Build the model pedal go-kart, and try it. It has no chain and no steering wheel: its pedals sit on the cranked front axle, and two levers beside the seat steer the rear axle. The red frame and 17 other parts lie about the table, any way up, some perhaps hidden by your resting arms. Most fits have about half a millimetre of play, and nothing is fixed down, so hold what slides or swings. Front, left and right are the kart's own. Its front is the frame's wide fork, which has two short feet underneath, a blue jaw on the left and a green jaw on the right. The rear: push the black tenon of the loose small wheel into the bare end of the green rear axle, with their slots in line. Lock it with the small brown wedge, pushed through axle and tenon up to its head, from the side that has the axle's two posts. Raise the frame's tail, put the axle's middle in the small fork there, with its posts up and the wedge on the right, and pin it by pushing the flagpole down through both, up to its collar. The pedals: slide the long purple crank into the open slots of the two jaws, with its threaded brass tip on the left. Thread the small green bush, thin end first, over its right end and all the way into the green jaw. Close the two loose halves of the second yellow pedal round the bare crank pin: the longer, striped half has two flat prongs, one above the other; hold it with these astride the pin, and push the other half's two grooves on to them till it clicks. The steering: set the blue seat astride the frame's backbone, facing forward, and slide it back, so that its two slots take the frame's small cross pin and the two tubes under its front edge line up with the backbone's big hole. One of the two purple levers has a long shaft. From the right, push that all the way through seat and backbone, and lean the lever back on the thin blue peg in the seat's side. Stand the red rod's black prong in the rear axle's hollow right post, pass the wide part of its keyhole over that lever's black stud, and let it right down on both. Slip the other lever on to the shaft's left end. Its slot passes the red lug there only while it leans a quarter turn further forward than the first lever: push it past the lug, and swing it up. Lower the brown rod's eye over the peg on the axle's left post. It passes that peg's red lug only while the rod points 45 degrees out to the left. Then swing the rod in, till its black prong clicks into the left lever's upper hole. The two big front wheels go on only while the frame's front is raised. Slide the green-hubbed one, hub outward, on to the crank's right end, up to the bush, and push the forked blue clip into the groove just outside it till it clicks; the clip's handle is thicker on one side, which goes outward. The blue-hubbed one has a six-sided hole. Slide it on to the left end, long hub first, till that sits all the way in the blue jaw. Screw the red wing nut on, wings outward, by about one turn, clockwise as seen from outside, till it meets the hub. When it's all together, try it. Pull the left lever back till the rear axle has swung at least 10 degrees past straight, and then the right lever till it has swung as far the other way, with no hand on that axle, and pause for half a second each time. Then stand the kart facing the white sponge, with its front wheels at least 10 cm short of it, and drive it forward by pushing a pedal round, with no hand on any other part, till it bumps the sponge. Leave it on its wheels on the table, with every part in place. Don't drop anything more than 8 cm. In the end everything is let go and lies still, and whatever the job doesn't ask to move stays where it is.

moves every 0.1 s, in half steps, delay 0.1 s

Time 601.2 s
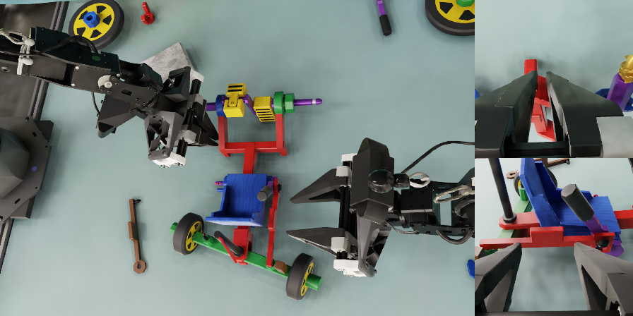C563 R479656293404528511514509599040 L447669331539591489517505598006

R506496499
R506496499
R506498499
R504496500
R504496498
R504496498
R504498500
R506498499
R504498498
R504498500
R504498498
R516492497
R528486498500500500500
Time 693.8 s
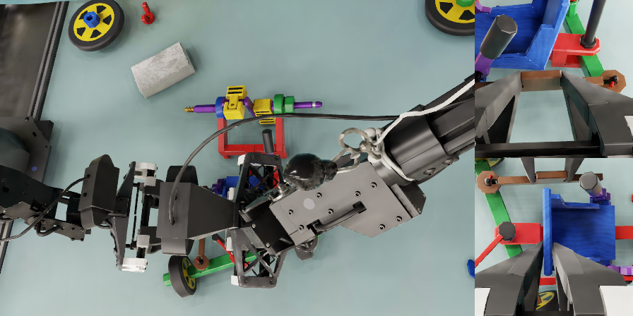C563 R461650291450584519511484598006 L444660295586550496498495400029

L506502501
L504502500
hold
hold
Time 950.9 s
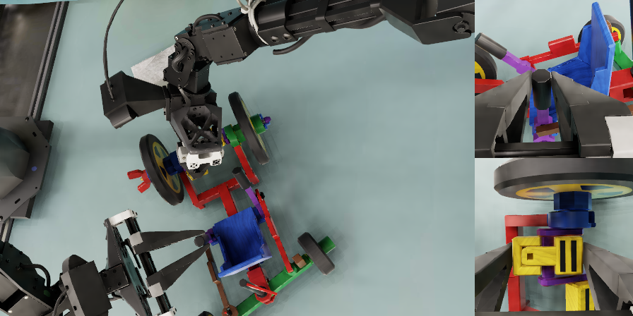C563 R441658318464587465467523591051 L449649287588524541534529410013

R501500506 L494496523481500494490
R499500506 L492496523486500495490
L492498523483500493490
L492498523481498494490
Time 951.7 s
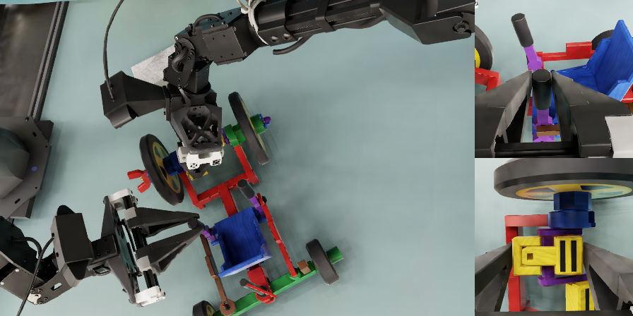C563 R441658318464587465467523591051 L448648292591525534535503406013

L495500512
L495500512
L495500512
L495500510
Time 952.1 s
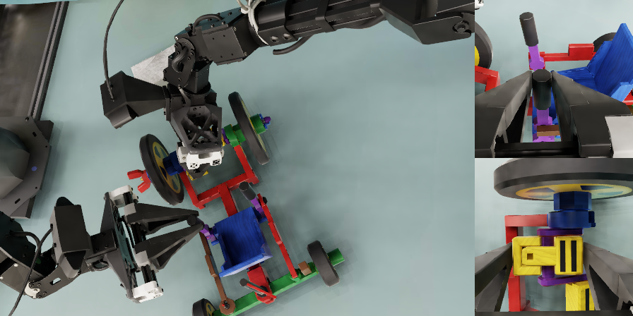C563 R441658318464587465467523591051 L448648292591525533534499406013

L495500510
L495500510
L495500510
L495500510
L495500510
L497500510
L499500506
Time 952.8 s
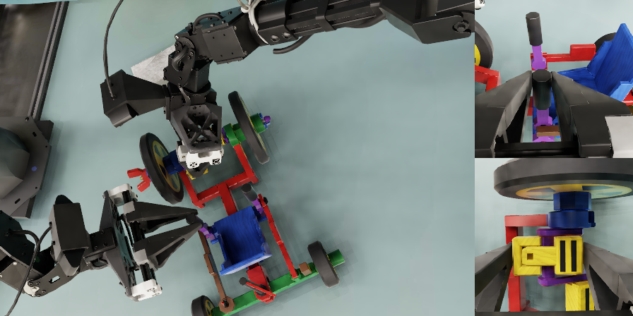C563 R441658318464587465467523592051 L447648293591525533534499406013

L498500504
L498502504
L498502504
L500500504
L500500504
L500500504
L500500504
L500500504
L500500504
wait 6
R502502498500500500515 L498502502500500500518
R500502498500500500515 L498502502500500500518
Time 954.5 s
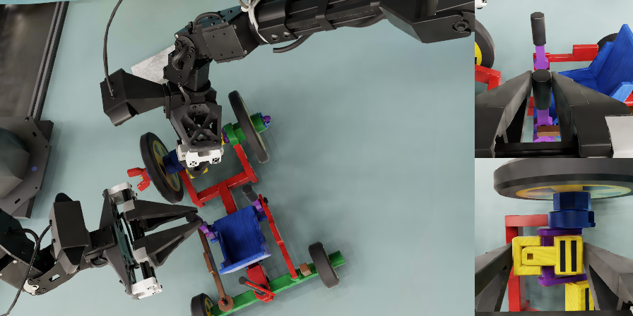C563 R441658319464587466467523592052 L447648294591525533535499406014

R502494504500500500510 L494498497500500500513
R504490506 L489494489
R507484507 L485494485
R507478509 L482494481
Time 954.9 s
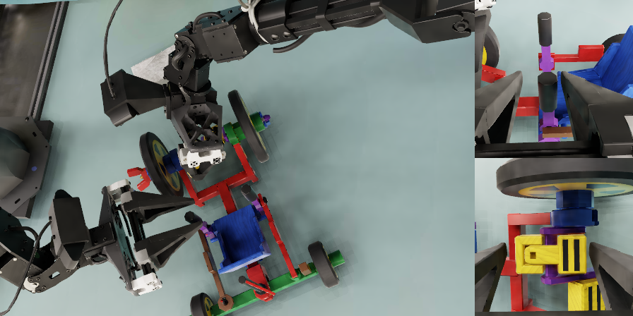C563 R442658318465587465467523591064 L447648295590525535536499407029

R510464517 L474492478
R512454521 L466490477
R512448525 L460490475
R512448525 L460490475
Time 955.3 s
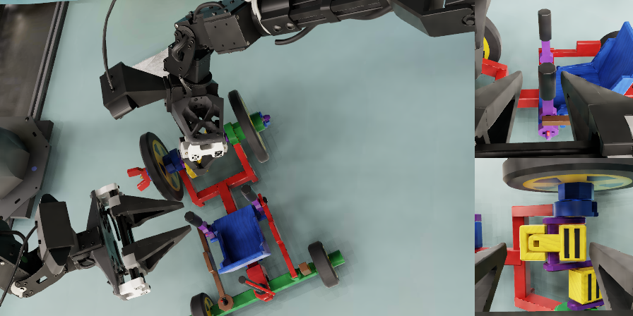C563 R443655320466587465466524591064 L442647293590525535536499407029

R508460517 L451478472
R503472512 L443468471
R501482508 L458476474
R501486508 L460478475
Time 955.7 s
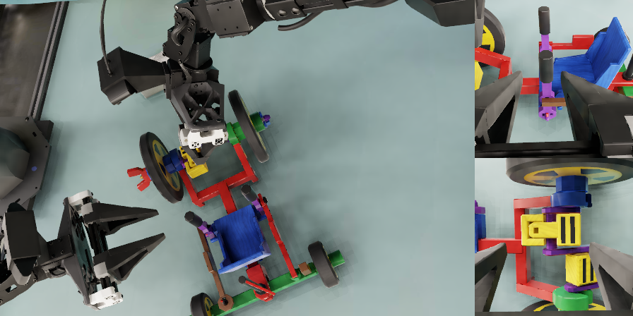C563 R445651321466587465466524591064 L435643290591525534536498407029

R499486508 L460480481
R499486508 L460478479
R499486508 L472488480
R499486508 L477490484
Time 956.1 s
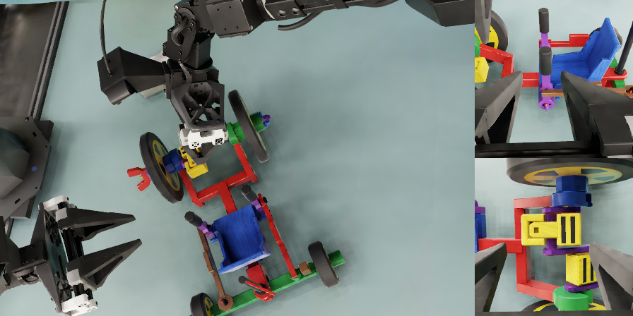C563 R445651321466587465466524591064 L429639288590525534536498407029

R499486508 L477490486
R501488506 L476490482
R498492504 L478492482
R500496502 L481492486
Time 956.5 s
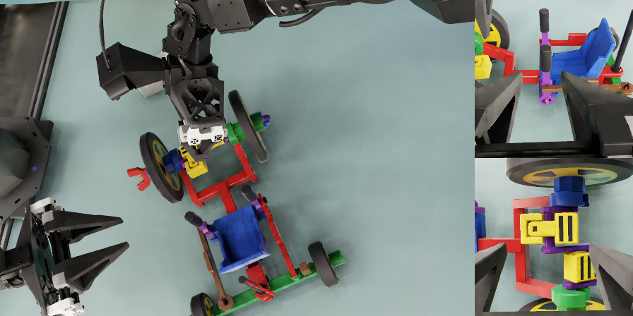C563 R445649322465587465467523591064 L426637287590525535536498407029

L481494486
L481494486
L483496485
L489498487
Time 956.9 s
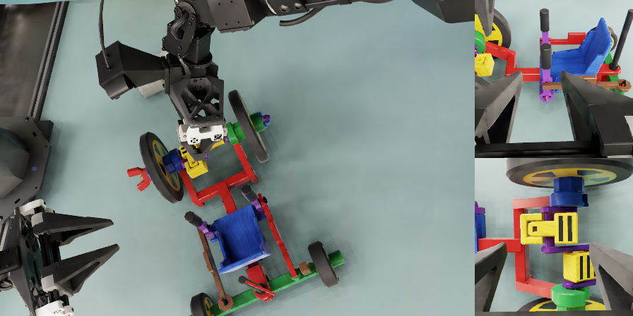C563 R445649322464587465466523591064 L423635286590525535536498407029

L493500489
L495502490
L495502490
L495502490
L495502490
L495502490
L495502490
L495502490
L495502492
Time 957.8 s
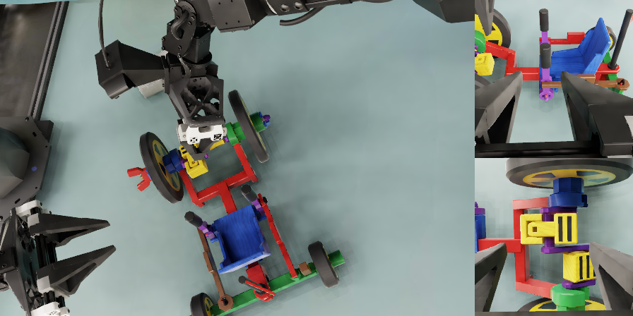C563 R445649322464587465467523592064 L422635286590525534536498407029

L497502494
L500502496
hold
hold
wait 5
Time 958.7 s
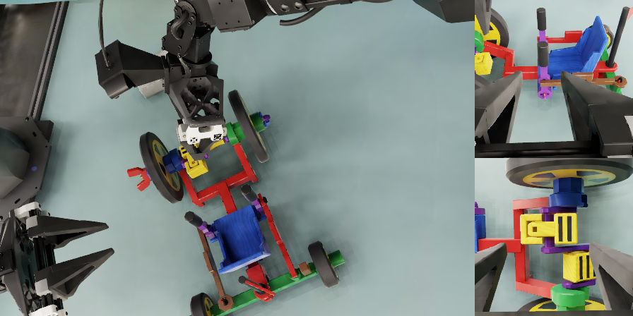C563 R445649322464587465467523592064 L422635285591525534535499406029

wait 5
R502484500
R504466500
R514452495502490504500
R519444488504480506500
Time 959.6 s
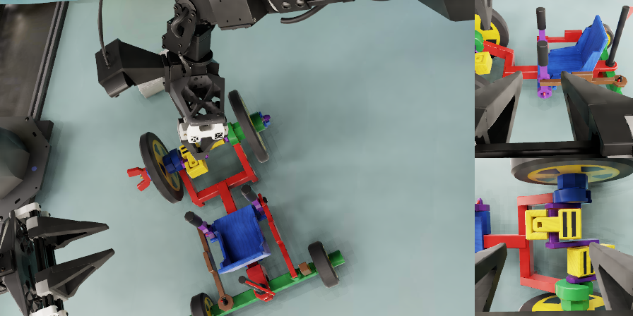C563 R446647322465587465466523591064 L422635285591525534535499406029

R527454482507470509489
R534470479507464509489
R540484474507460509483
R540490470505460508489
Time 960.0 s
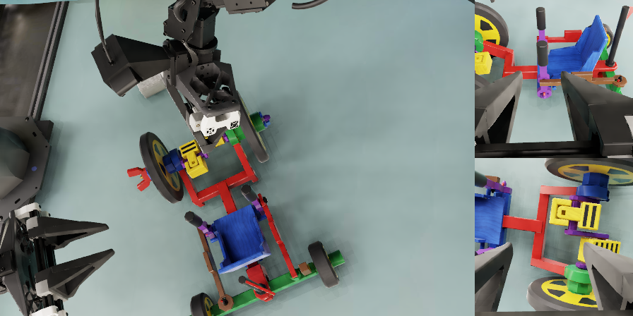C563 R451639319467587462449517584052 L422635285591525534535499406029

R541490468505460510484
R541490466503460510489
R541490466503460510493
R541494464503460510500
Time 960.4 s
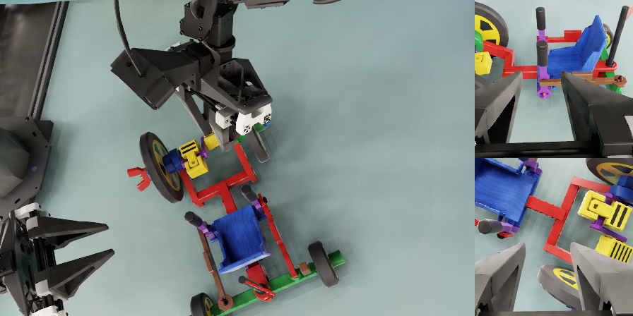C563 R459637315471586458429510570034 L422635285591525534535499406029

R539496465503460510500
R537498465501464508500
R524500474500476504500
R518508474498482504500
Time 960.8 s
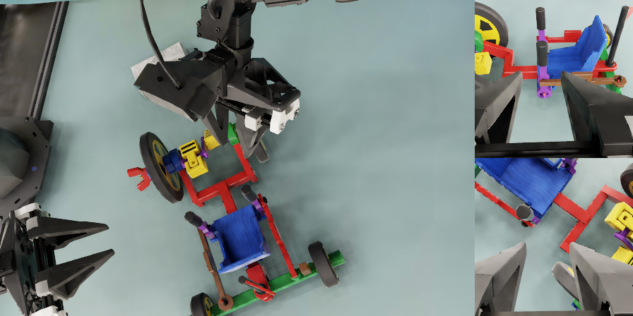C563 R465635311475586455415503553033 L422635285591525534535499406029

R514514473498482504500
R512516473498484502500
R508512479500490500500
R502514482500494500500
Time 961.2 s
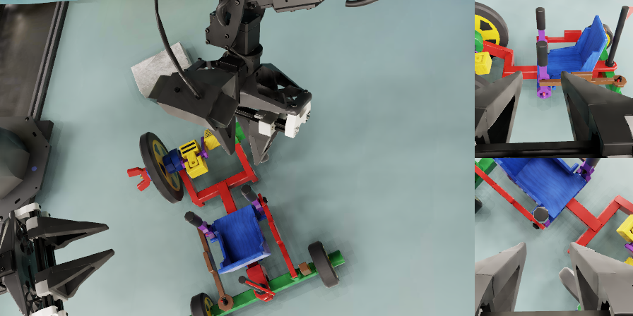C563 R468636309477585453411500545033 L422635285591525534535499406029

R498518482
R497522484
R496522482
R497522484
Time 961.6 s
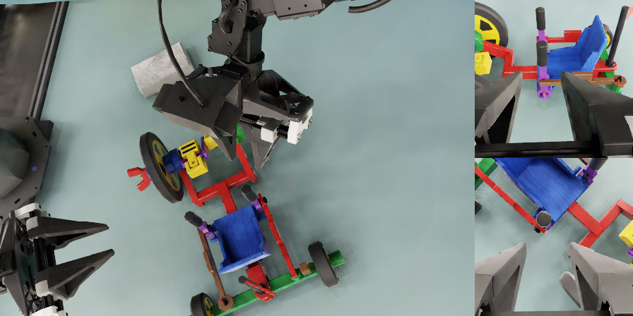C563 R468637307476585454410499544033 L422635285591525534535499406029

R499520486498498496500
R499518488497496494500
R499518490497496494500
R499518490498496496500
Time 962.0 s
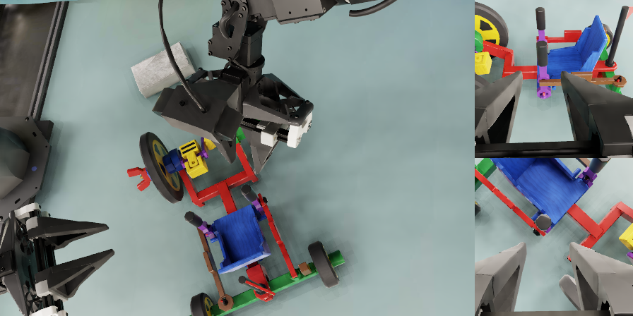C563 R468638307476585453410498544033 L422635285591525534535499406029

R497516492
R499516492
R499516492
R499516492497498494500
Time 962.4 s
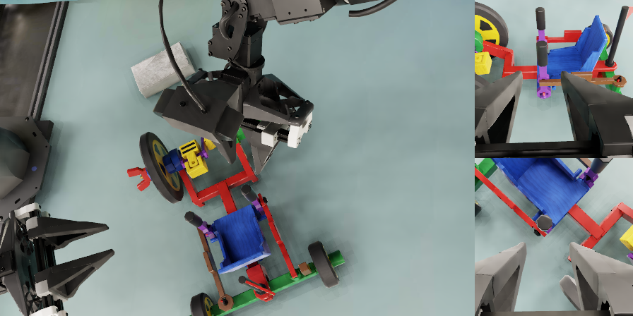C563 R468638306476585453410498543033 L422635285591525534535499406029

R499516490497498494500
R499516492
R497516492
R497516492
R497516492
R497516492
R497514492
R497512494
R498508496
R496506496
R496506496
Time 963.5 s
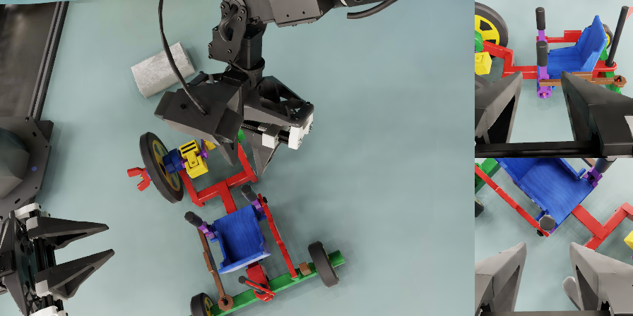C563 R468639306477585453410500543033 L422635285591525534535499406029

R496506496
R496506496
R496506496
R496506496
R496506496
R496504498
R496500498
hold
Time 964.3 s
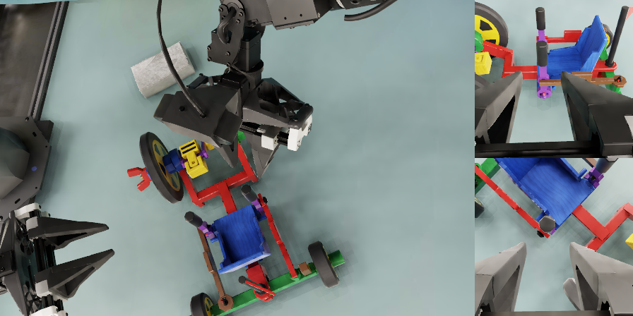C563 R468639306478585452410501543033 L422635285591525534535499406029

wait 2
R497510494
R495518488498500500500
R495524484
R496526482496498500500
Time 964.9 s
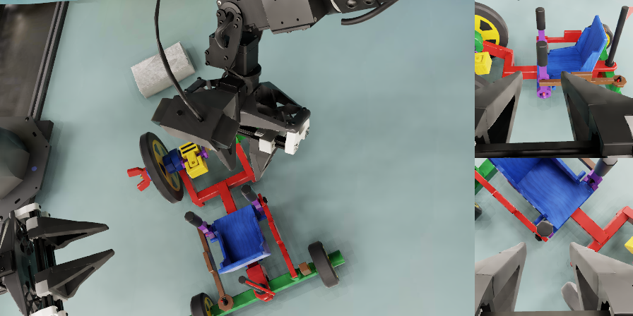C563 R466640305478585452410501543033 L422635285591525534535499406029

R501530484
R503528486
R503522492
R505520490
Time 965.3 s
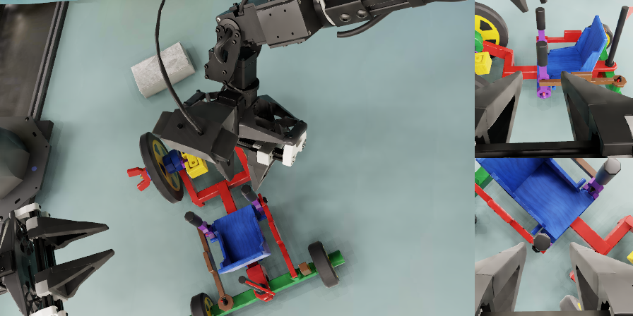C563 R465644303477584451409500542033 L422635285591525534535499406029

R505520492
R505522492
R505518494
R507516493
